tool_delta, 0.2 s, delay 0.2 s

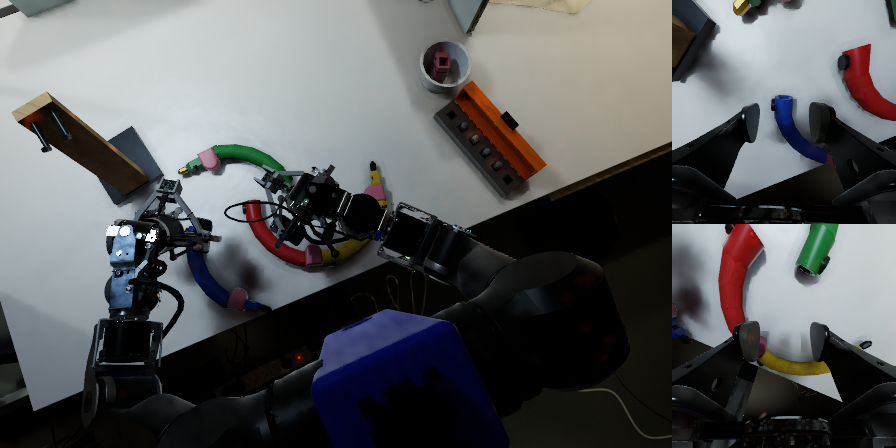R -63 845 164, -16 98 9, 56 1 83, 61. L -273 850 132, 7 96 26, 99 -3 -15, 61. Camera 919, 0 99 16, 100 0 0

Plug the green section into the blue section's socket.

R570529516490500549499 L491497497502500505501
